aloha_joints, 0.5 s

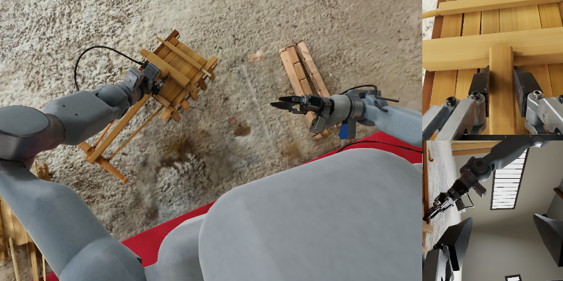R joints -60 28 -24 74 -79 26 79, 315 -206 328, 34 92 19, -14 -15 98, 66. L joints -14 -63 110 -68 -86 -11 5, 576 84 131, 43 -53 -73, -83 -55 -8, 22. Camera 108 58 1191, 18 -6 -98, -31 -95 0
[-0.246, -1.091, 1.924, -1.180, -1.502, -0.186, 0.090, 0.22, -1.050, 0.491, -0.416, 1.293, -1.375, 0.462, 1.386, 0.65]

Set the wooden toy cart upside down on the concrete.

[-0.218, -1.103, 1.928, -1.160, -1.484, -0.213, 0.059, 0.00, -1.050, 0.491, -0.416, 1.293, -1.375, 0.462, 1.386, 0.65]
